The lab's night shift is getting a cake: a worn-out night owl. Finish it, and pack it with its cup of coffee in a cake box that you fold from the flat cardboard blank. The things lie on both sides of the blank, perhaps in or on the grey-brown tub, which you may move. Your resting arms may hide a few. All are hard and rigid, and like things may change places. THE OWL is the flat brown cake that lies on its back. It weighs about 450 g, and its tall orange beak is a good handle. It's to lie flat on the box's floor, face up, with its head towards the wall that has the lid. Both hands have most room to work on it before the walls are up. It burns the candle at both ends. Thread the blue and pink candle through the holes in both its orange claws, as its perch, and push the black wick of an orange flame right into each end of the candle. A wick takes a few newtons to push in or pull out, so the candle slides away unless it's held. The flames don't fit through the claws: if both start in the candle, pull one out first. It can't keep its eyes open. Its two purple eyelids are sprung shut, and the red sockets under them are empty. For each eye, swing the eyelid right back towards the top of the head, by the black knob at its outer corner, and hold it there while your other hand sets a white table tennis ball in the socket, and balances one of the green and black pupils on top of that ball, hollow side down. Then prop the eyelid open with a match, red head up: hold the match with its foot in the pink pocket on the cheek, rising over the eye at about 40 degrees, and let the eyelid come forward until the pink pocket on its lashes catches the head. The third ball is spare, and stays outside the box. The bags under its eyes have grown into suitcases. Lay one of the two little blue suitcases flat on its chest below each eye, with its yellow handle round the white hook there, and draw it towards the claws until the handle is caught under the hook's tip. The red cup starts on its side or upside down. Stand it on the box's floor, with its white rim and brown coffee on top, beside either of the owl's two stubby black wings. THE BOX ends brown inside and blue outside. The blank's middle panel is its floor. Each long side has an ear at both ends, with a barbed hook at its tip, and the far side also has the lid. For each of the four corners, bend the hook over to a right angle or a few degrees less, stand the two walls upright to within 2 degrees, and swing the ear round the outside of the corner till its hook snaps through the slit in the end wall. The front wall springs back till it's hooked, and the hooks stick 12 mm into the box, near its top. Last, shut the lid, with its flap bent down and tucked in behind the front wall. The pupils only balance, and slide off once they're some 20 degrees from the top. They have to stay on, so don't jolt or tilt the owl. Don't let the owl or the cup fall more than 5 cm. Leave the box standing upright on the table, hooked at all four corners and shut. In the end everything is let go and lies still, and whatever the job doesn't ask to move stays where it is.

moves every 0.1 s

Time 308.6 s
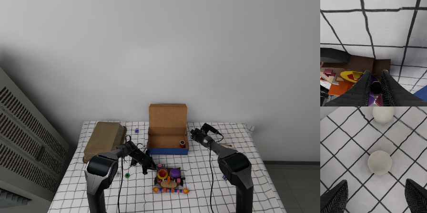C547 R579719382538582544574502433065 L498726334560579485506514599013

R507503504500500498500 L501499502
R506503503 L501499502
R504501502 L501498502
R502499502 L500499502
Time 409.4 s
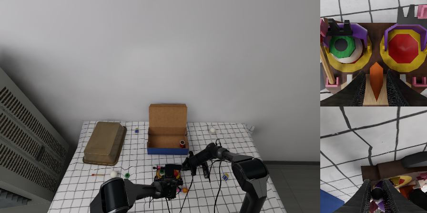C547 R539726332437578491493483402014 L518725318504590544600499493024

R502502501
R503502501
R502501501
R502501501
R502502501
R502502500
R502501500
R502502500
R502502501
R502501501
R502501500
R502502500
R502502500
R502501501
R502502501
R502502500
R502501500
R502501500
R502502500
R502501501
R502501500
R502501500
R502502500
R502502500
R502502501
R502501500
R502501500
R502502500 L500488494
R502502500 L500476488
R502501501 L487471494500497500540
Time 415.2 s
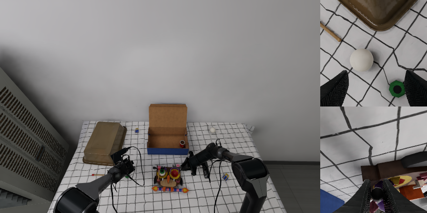C547 R539726332437577491493483402014 L447718327463589526578515561065

R502501500 L485505491496496503500
R502501500 L488504492497497502500
R502501500 L491503492497497502500
R502501500 L493503493497498502500
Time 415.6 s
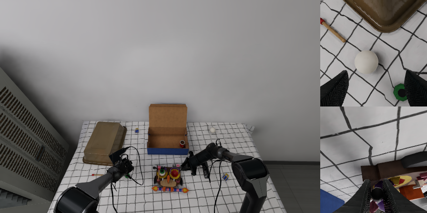C547 R540726333437577491493483402014 L445718327462589524577516562065

R502501500 L494503493497499502500
R502501500 L494502493498499502500
R502501500 L494502493498499502500
L494502493498498502500
L494502494498499502500
L493502494498499502500
L493502494498499502500
L494502494498499502500
L494502493498499502500
L494502493498499502500
L494502494498499502500
L494502494498499502500
L494502494498499502500
L494502494498499502500
L494502494498499502500
L494501495
L496500497
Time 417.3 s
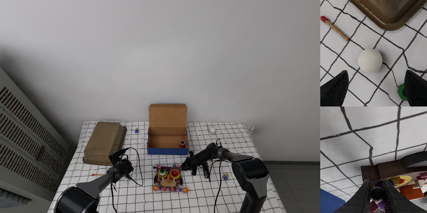C547 R540726333437577491493483402014 L444719325461589522576518562065

L497500498
L498500499
L498500499
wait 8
L494508501500499500500
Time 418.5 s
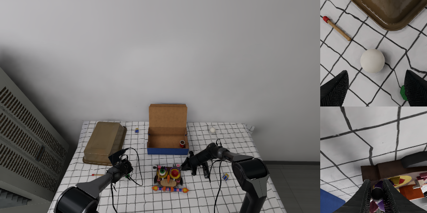C547 R540726333437577491493483402014 L443719325460589522576519562065

L489515503
L488519504501498499500
L494514505
L498512506
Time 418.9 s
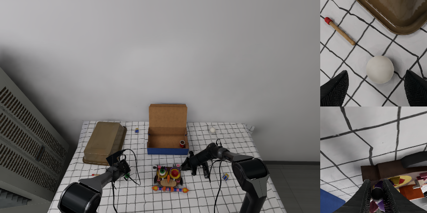C547 R540726333437577491492483402014 L439723325459589520575520563065

L498511505
L498512505
L500509504
L501508504
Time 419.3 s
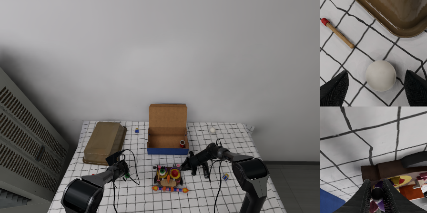C547 R540726333437577491492483402014 L437726326459589521575520564065

L501508504
L500509504
L500510504
L500509503
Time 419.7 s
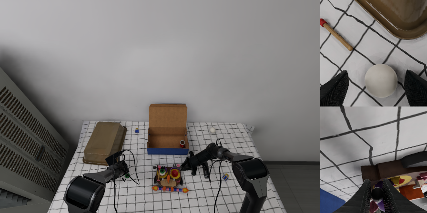C547 R540726333437577491492483402014 L436729327459589521575520564065

L501506503
L503504503
L503503502
L504502502
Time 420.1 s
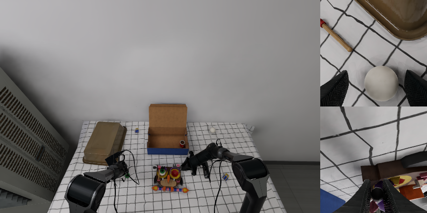C547 R540726333437577491492483402014 L436729327459589521575520564065

L504502502
L503502502
L503502502
L504502502
L504502502
L504502502
L504502502
L504502502
L503501502
L502501501
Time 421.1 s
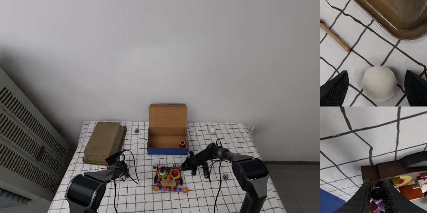C547 R540726333437577491492483402014 L436730327460589521575518564065

hold
hold
L500500500500499500495
L500500500500499500495
L500500500500500500492
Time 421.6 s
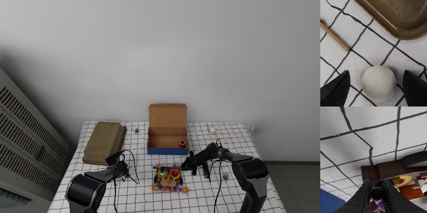C547 R540726333437577491492483402014 L436730327460589521574518564060

L500500500500500500492
L500500500500500500492
L500500500500500500492
L500500500500500500492
